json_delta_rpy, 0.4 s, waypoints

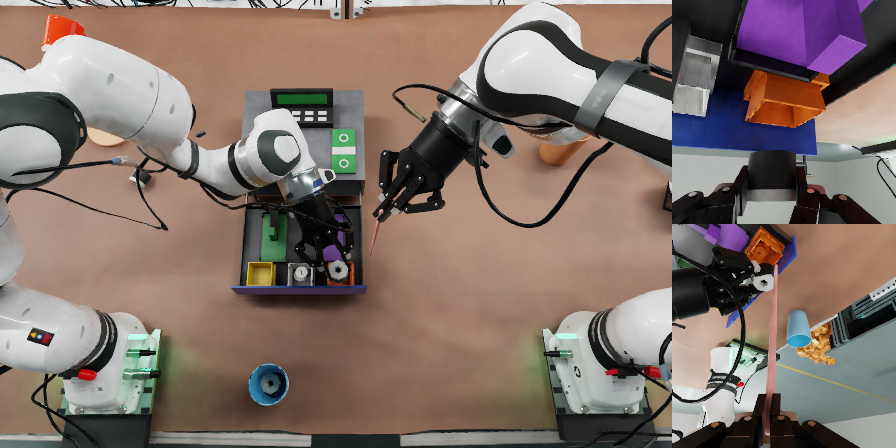R 170 -48 374, -48 58 -66, -77 -64 0, 7. L 141 25 118, -78 -38 -50, 43 -90 2, 40. Camera -99 22 1033, 36 1 -93, 0 -100 -1

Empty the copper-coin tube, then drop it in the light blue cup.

{"right": {"position": {"x": -9.7, "y": -13.7, "z": 10.1}, "rotation": {"roll": 0.5, "pitch": -0.3, "yaw": -0.6}, "grip": 0.00}, "left": {"position": {"x": -56.6, "y": 28.2, "z": 33.6}, "rotation": {"roll": 1.1, "pitch": -1.7, "yaw": -13.3}, "grip": 0.00}}
